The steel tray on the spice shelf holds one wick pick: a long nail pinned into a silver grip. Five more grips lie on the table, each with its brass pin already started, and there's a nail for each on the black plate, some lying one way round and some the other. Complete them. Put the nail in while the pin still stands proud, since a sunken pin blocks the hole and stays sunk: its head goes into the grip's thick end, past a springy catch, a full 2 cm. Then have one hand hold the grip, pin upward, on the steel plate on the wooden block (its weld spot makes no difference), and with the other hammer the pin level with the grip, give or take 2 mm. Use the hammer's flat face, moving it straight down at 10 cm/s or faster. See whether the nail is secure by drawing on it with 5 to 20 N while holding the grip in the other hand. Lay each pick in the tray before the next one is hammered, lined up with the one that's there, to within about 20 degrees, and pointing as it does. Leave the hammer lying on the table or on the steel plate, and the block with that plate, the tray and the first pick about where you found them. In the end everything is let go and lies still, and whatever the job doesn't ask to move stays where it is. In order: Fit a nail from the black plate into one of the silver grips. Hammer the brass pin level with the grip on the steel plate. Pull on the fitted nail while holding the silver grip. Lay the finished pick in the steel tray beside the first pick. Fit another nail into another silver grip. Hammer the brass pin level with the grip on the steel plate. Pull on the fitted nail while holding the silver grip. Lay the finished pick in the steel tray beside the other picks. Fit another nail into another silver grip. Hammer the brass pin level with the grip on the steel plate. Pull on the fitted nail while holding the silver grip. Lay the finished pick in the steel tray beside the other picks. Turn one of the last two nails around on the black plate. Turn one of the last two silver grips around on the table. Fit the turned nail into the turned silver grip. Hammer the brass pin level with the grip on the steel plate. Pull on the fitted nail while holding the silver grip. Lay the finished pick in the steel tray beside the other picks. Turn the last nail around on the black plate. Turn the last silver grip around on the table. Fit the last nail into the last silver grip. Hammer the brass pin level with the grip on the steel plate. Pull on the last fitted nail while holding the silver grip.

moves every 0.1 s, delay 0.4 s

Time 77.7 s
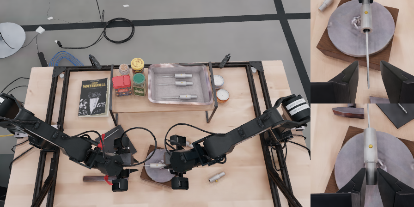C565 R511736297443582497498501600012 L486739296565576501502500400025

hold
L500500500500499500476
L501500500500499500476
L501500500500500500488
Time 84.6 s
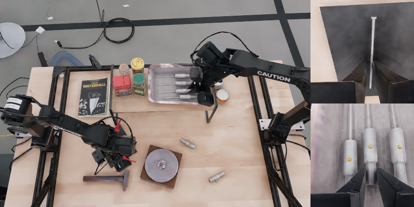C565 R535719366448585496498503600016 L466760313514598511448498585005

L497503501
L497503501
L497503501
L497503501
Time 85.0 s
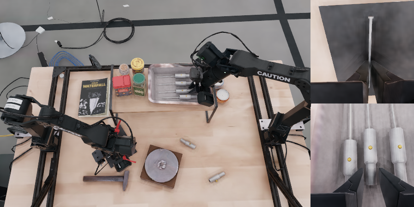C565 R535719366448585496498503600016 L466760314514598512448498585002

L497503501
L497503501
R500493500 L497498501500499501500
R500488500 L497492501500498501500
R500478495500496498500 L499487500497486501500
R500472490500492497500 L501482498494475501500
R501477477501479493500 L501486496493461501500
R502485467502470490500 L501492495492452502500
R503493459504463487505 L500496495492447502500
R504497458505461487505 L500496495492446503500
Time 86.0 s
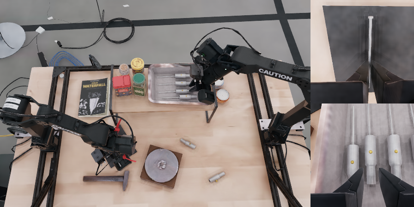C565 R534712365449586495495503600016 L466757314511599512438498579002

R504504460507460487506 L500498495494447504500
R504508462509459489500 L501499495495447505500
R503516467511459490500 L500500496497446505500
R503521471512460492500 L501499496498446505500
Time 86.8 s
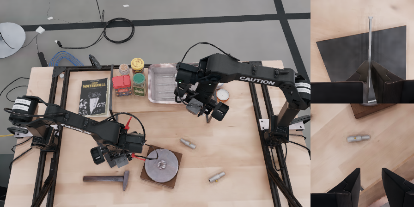C565 R536711335493598481414504551023 L466753312493600503413495450002

R502544485515460502500 L501504498504448508500
R501544487514460503500 L500505499505449508500
R501544488513461505505 L500508499504462506500
R501542490512462506505 L500510499503474504500
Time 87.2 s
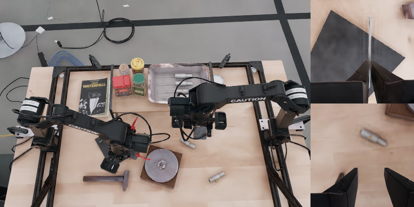C565 R539726325504600500400504497030 L465753311485599496471492405002

R501532493509472505500 L500510500501489502500
R500521496505482504500 L500508500500496501500
R500509498502492503500 L500504500500500500514
R501503499 L500502500500500500508
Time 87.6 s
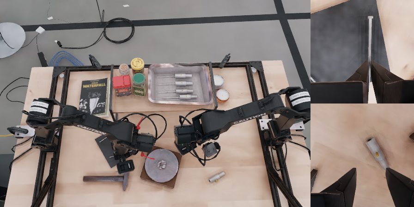C565 R541744319493598517416504445034 L464755310478597492532499405002

L499499500500500500512
L500496500500500500506
L499492500503500493506
L499489499505500486500
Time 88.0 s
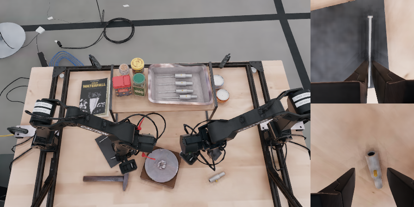C565 R542752317483597520431503427035 L464758310478597491538500408007

L498489499509500474500
L497491499512500467500
L497495500510500472500
L499496500507500480500
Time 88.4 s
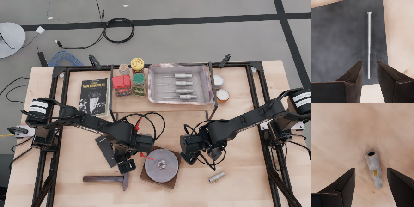C565 R542752317483596520431503427035 L464756310483598493538500407016

L500498501503500490500
L499500500502500497500
hold
hold
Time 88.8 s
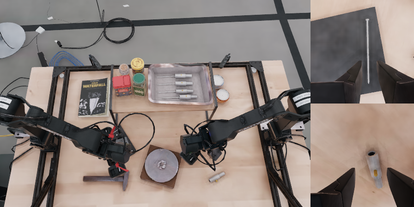C565 R542752317483596520431503427035 L463753310521597509537500407017

hold
hold
R496503502
R491507504500499500500
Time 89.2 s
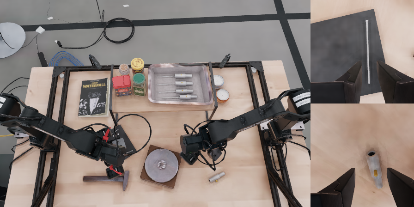C565 R542752317483596520431503427035 L463753309526596511537501407017

R488512506
R488516506500498499500
R493513504
R497507501
R500504500500500500464
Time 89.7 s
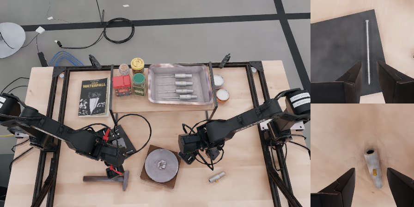C565 R540754318483596520431503427035 L463753309526596511537501407017

R501503500500500500464
R501502500500500500478
R501501500500500500485
R500500500500500500485
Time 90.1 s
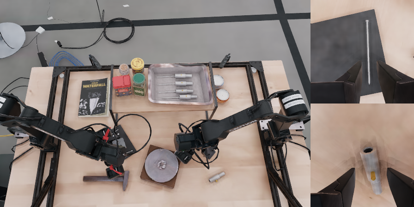C565 R538758320483597520433504426029 L463753309526596511537501407017

R500501500500500500485
R500496500500502500490
R502491500500504500490
R505486497500517500490
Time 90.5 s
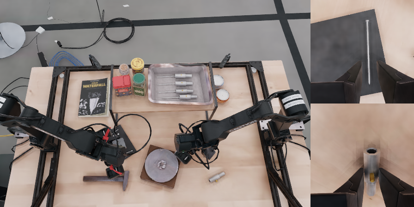C565 R538758320483596520433504426016 L463753309526596511537501407017

R508484496500529500490
R511487494500542501490
R514491493500547500490
R514494493500550500490
R514496493500549500490
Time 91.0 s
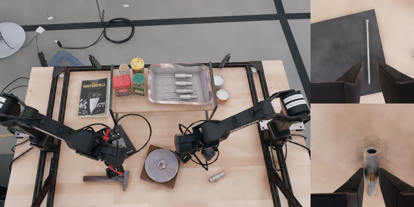C565 R539755319486596523422504437016 L463753309526596511537501407017

R515499493500549500490
R515499492501549500490
R514500492500550500490
R514501493500550500490
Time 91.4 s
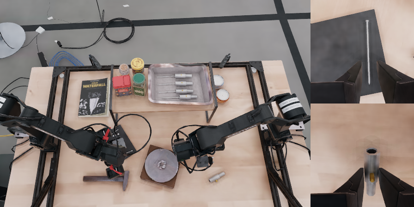C565 R542751317503596528400504498016 L463753309526596511537501407017

R514503494500550500490
R514505495500549500490
R513508497500546500490
R513510499500543500490
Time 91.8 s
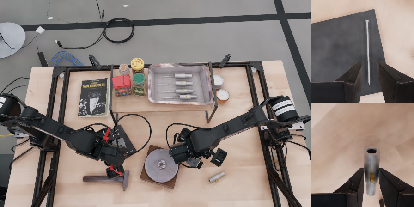C565 R547751316520596521422503562016 L463753309526596511537501407017

R508511500500529500490
R504513500500516500490
R502509500500505500490
R502506500
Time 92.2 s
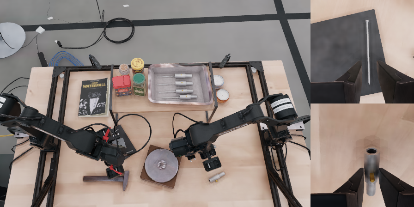C565 R553753316530595505477502597016 L463753309526596511537501407017

R500503500500500501525
R499502500500500501525
R500501500500500500521
hold
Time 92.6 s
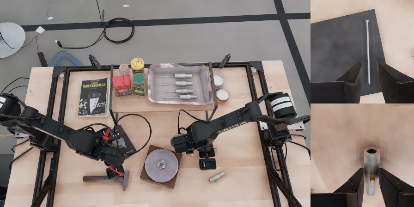C565 R555758316530595499498501600016 L463753309526596511537501407017

hold
hold
hold
R500494500
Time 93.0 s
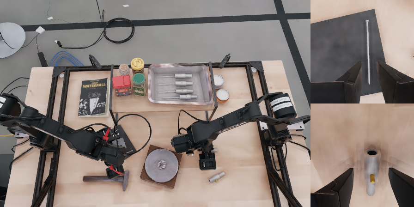C565 R555758316529596499498501600039 L463753309526596511537501407017

R500488499500500502500
R503484499500500513500
R507483498500500523500
R511489498500500535494
R513494499501500542494
R513497501501500545492
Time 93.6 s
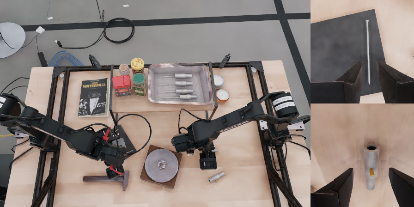C565 R555755316526596499498502600040 L463753309526596511537501407017

R513496502500500544500
R510497502500500533500
R507498501500500523500
R503498500500500511500
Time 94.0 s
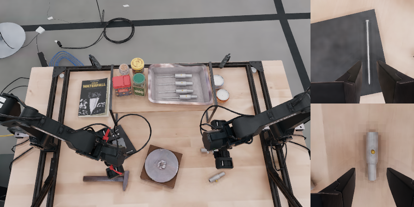C565 R561750316478598498496501600034 L463753309526596511537501407017

R501500500500500503500
hold
hold
hold
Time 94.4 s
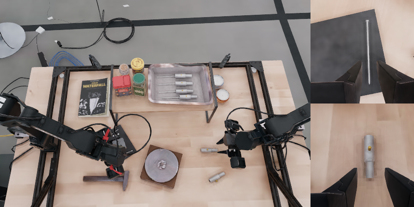C565 R565749317440580497496500600030 L463753309526596511537501407017

hold
R498505500 L502504501
R495511500 L505509502500499500500
R493518500 L507516503
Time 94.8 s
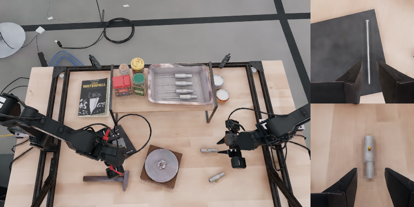C565 R565749317439579497496501600030 L463753309526596511537501407017

R492523500 L508520502
R496518500 L505516501
R499509500 L501510499
R501504500500500500470 L500504500500499500484
R500503500500500500470 L500502501499499501484
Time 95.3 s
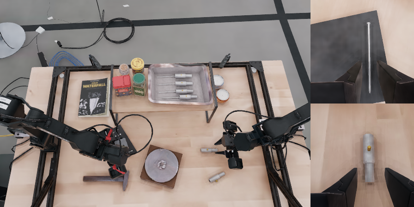C565 R563754317439579497496501600030 L465757310526596512538501408017

R500502500500500500482 L499502501499500501493
R500501500500500500489 L498502501
R501501500500500500489 L498502501
R501501501500500499489 L497502501
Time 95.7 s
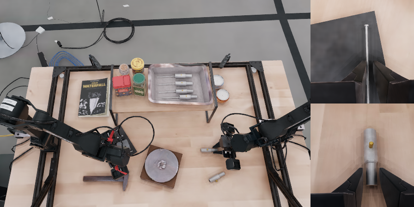C565 R562757317439579497496501600015 L467760310527596511538500408005

L497502501
L497502501
L498502500
L498502500
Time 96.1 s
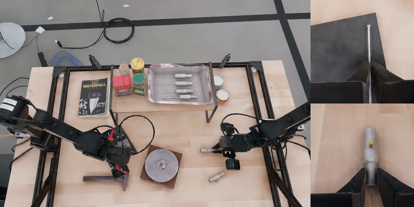C565 R562757317438579497496501600011 L467760310527596510539499408002

L498502500
R500494499 L499496500
R499489499 L499491500
R486477491 L507479492501504500500
R475469485 L516469484501508499500
R462466477 L525465475500513499500
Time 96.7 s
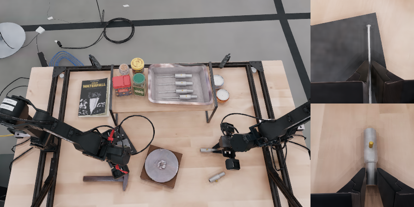C565 R562757317439579497496501600011 L467760310527596510539499408002

R454469473 L531466471500516499500
R449471472 L534466468500517499500
R449474472 L533467468500517499500
R448477473 L532475475500513499500
